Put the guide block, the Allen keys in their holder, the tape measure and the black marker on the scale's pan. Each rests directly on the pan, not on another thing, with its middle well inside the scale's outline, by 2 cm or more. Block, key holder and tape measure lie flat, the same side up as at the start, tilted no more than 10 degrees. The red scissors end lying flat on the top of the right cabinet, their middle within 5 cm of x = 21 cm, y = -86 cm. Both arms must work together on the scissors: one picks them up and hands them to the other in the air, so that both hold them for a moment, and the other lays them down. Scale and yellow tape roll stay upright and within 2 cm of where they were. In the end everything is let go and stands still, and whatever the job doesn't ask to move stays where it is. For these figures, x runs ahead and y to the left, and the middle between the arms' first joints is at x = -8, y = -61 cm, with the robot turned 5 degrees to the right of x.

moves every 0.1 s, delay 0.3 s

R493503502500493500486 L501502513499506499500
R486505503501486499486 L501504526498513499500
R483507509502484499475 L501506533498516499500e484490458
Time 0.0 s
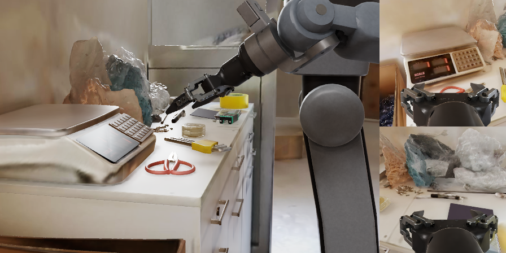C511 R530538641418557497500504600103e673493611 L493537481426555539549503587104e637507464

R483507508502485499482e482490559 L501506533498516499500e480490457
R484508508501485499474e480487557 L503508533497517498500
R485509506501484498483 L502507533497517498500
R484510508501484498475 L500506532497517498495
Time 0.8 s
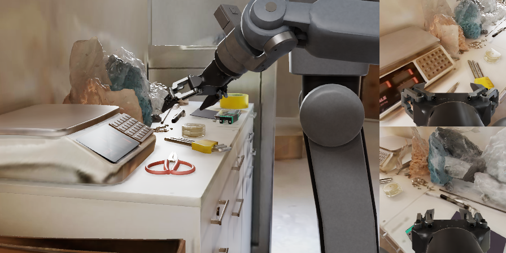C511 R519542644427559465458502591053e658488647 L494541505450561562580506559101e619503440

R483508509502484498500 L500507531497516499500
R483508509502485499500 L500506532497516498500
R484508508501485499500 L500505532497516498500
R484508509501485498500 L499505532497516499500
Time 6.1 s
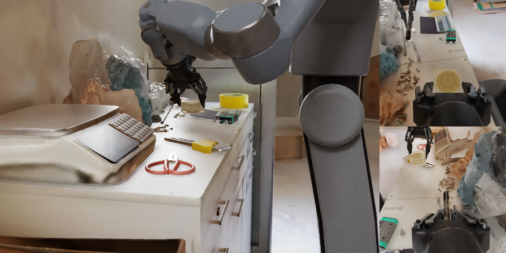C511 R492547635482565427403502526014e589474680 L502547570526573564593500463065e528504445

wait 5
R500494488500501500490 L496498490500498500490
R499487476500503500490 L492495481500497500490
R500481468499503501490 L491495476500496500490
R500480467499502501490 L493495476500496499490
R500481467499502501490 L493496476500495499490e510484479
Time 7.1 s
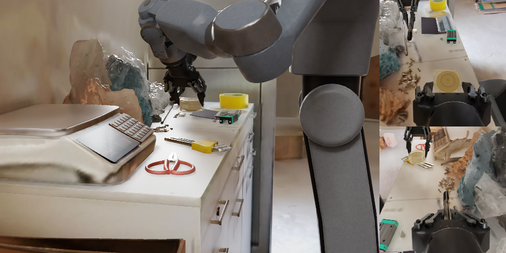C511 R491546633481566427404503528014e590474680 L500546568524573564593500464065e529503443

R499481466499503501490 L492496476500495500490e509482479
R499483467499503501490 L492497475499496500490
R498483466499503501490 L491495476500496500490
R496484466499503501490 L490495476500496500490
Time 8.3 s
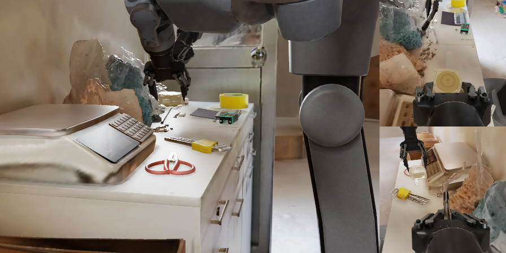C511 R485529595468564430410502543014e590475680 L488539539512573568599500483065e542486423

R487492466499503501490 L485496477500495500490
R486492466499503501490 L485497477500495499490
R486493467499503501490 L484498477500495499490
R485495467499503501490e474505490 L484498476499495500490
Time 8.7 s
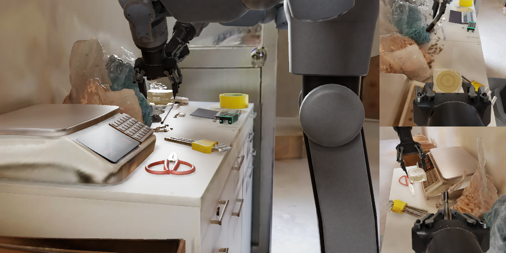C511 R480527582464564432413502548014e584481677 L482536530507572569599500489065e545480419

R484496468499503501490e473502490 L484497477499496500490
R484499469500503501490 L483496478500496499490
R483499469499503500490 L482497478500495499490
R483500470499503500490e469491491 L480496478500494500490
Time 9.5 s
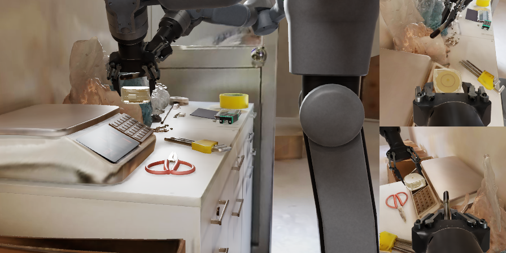C511 R467525557456562435418502557014e562485668 L469533513498573569600500502065e548473415

R482499470499503501490 L479496480500495500490
R481500471499503501490 L478496480500495500490
R481501471499504500490e474499478 L479496481500495499490
R482502470500504500490e473496477 L478496482500495500490
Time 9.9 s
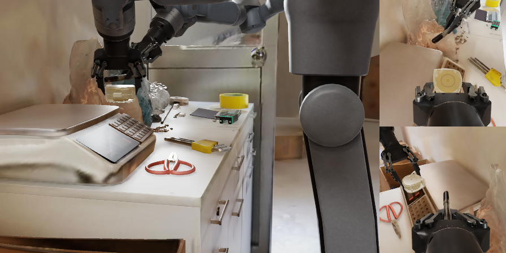C511 R460525544452561437421502562014e551483662 L461531505494573568600500509065e548473415

R481501471500504501490 L478497481500495500490
R482501471499504500490 L479498481500495500490
R482503471499504500490e477497475 L479499481500495500490
R481504471499504500490e477492475 L479501481500495499490
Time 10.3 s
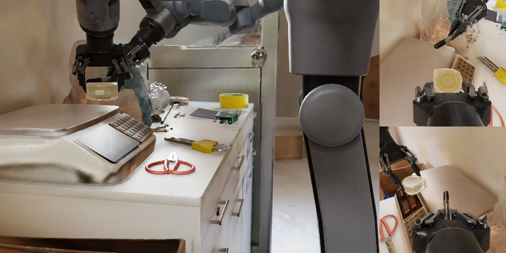C511 R452526532448560439425502566014e540484652 L453529498489573568599500515065e546473416

R481504472500504501490 L479502481501495499490
R481507473500504500490 L479505481501495499490e492499503
R483510473500504500490 L480508481500495500490e493498503
R489508485e486488485 L487506488500497500490
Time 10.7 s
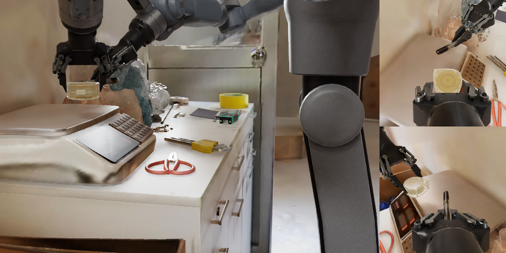C511 R445527520445560442429502570014e532484642 L444528490485573567598500522065e544474417

R493511488499502500490e488484491 L492509492500498500490
R488511491 L493513494500498499490
R492514488500502500490 L493515492
R494509493 L495511495
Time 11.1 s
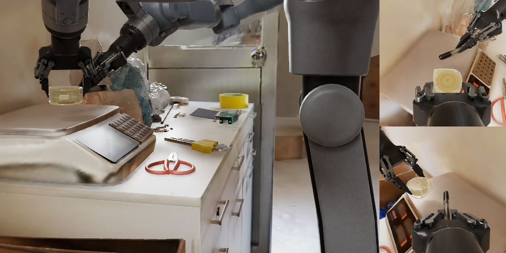C511 R440530511442559444432503573014e526484632 L438530485481572566596500527065e541474418

R497510497e493487496 L497508497
R498510499e492483498 L499508499e501497499
R498509500 L501510499e501496498
R498506499 L500508498
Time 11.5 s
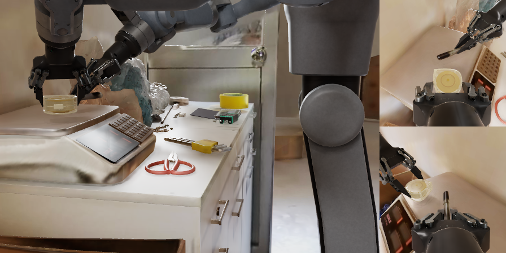C511 R437534507441559445433503574014e524483628 L436534482481573566596500528065e540476419

R499506499 L499506497
R499507499e497494497 L499506498
R500507498e496492497 L500507499
R499505499 L500508500
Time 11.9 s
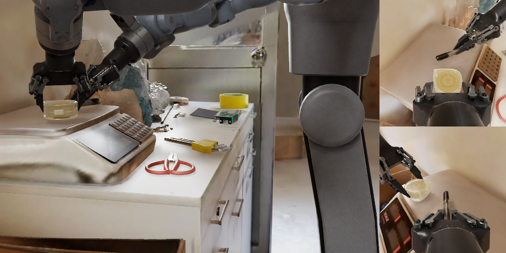C511 R436537507441559445433503575014e522479628 L436537482481573566596500528065e540475419

R499502499 L501507500
R499501499500501500515 L501505500500499500518
R500500499500500500515 L501503499500499500518
R501500499500500500513 L502502500500500500516
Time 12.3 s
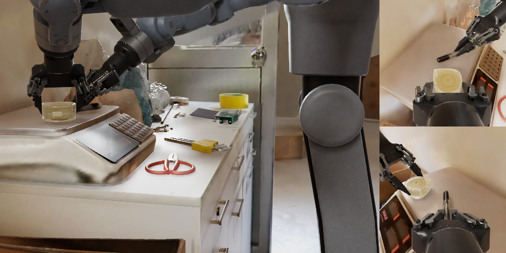C511 R436540507441559445433503575014e521478627 L435538482481572566596500528065e539476419

L502503499499500499506
L502503499
L501503499
L501503500
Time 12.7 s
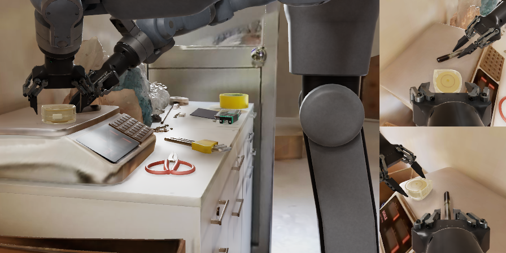C511 R436540507441559445434503575027e521478627 L435538482480572566596500529082e540476419

L502503500
L502503500
L502504500
L502504500
L502503500
L502503500
L502504500
L502504500
L502503500
L501502500
L501502500
L501502500
L501502500
L501502500
L501502500
hold
R504488504 L502491497
R508476508 L503481495
R513470514 L508475496
R518473516500498501500 L512475500500499501500
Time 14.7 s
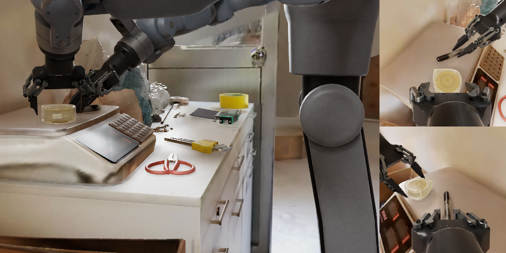C511 R437540507441559446434503575028e521477628 L436538482480573566596500529082e540475419

R522480520500497500500e509480529 L519484504498498500500
R523483521500497500500e510477529 L524490508497497499500
R524488524501497500505 L527494512496498498500
R526491523501496500505 L527497513496498498500
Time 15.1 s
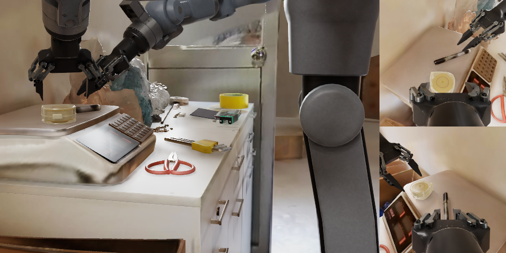C511 R443531513441559445433503574028e524473636 L440530481480573565595499531082e544470416

R526494524500496500507 L526499514497498499500
R525495524500497500505 L526501512497498499500
R525497524501497500506e518484526 L526503513497498498500
R526496524501497500500e519482525 L526504513496498498500
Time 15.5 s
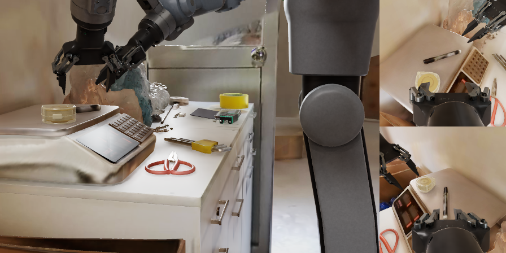C511 R452526523444560443430503572032e529466648 L449528485478577560593498536082e551463412

R525498526501497500506 L527504513496498498500
R525499525 L527505514497498498500
R524500525500497500506 L526506514497497498500
R524500525500496500500 L526506514496497498500
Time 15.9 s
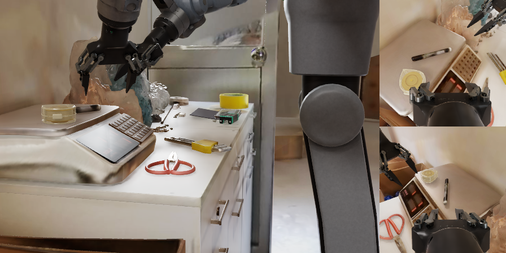C511 R462526534446561441428502569039e538462658 L459529489478580556592498540082e556455410

R522501527501497500506 L526505514496498498500
R522501526 L526506515497498498500
R522502527500498500506 L525506515497498498500
R522504527500497500500 L525506516497498498500
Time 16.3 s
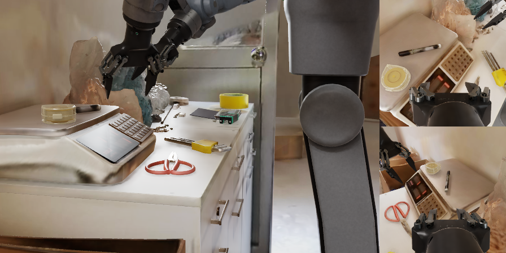C511 R472526544449561439425503566045e549459668 L469532494477583550589497545082e559448409

R521505528501497500506 L524506516496497498500
R521504527501497500505 L525508516495497497500e486466507
R520504528501498500506 L526510517496498497500
R520505528500498500500 L525509517497499498500
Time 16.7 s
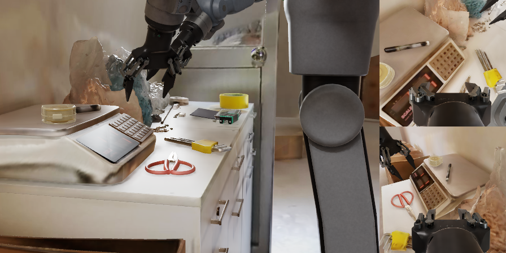C511 R481528556451561438423502563052e562456676 L477534500477586546587497549082e560443409

R520506528500498500500 L524508518497498498500e482481509
R519507529501498500500 L522507518496498498500e477479511
R518507529501498500500 L523508519496498498500
R518508529501498499500 L523508519497498498500
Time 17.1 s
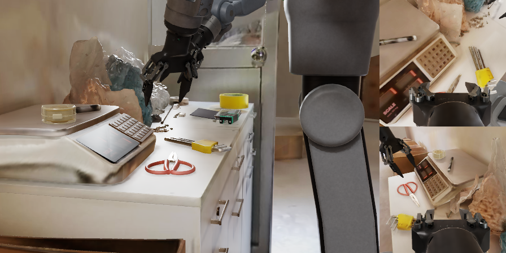C511 R489530567454562437420502560057e576454681 L486537506477589541584497553082e554435412

R518508530501498499500 L522508520497498497500e465469525
R517508530500498500500 L521508520496498497500e458461533
R516509531500498500500 L519508518496498498500
R517510531501498500500 L521508520497498498500
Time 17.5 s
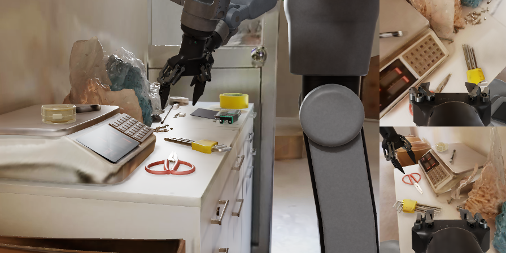C511 R498533578457563435418502557058e590452684 L495540513478591535582497558082e544428417

R517510531501498500500 L520508520497498498500e461481539
R517510531 L519509521496498498500e460483543
R517510532501499499500 L518509519496498498500
R518510532501498499500 L519508521497498498500
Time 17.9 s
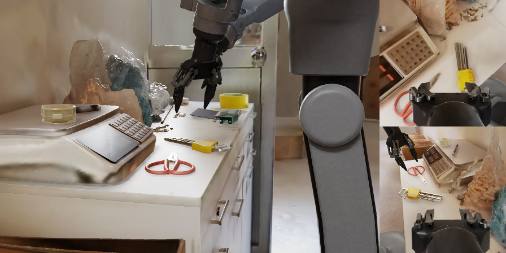C511 R505536590459563434416502554058e602451684 L502543521479593530579497562082e529418429

R517510532501498500500 L518508521497498498500
R517511532501498500500 L517508522497498498500
R518511532501498499500 L510505513
R518510532 L503502505
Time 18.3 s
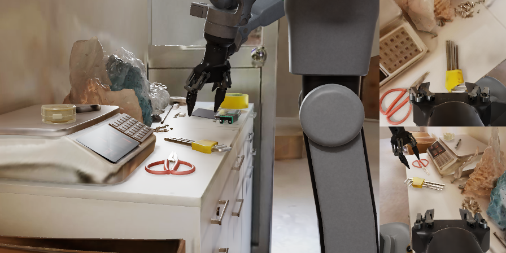C511 R513539601462563432414502551058e612450683 L509547529481595524576499566082e515414445

R518510532501499499500
R518511532501498499500
R517511533502498500500 L498499500
R518511533502498500500 L498499500
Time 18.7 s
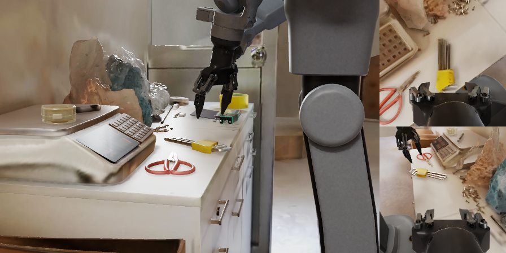C511 R521543613464564432412502548058e620449681 L513548533482596522575499566082e508415453

R519510532e506491498
R519511533501499499500e503491499
R518510530501498498500
R514509526
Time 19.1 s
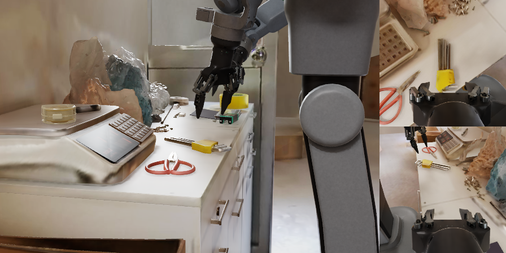C511 R528547624467564431410502544058e625447680 L513548533482596522575499567082e508416453

R510506522
R507504514501500500500
R506504511
R506504510501499500500
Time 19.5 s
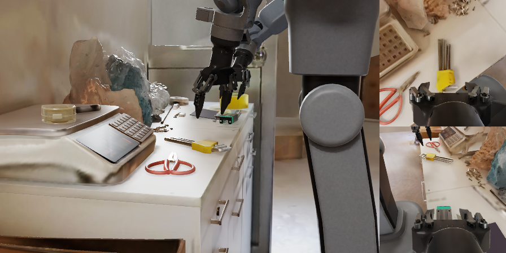C511 R535550634469565430409502542058e626445680 L512548533482596522575499567082e508415453

R507504512
R506503510501499499500
R505503509
R504503508
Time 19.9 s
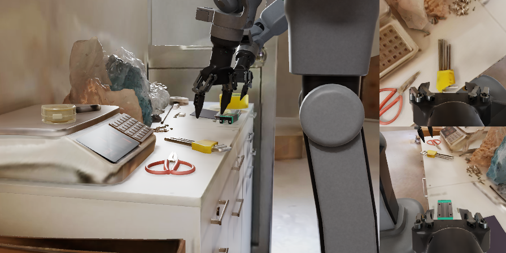C511 R537551638470565431409502541058e626445679 L512548533482596522575499567082e508415453

R504503507
R504503506
R504502506
R503501504
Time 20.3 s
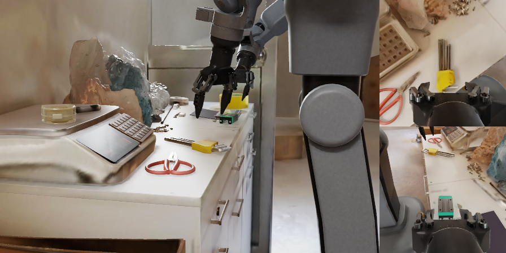C511 R539552641471566431409502541058e627445679 L512548533482596522575499567082e508415453

R501501503
R501501502
R501501502
hold
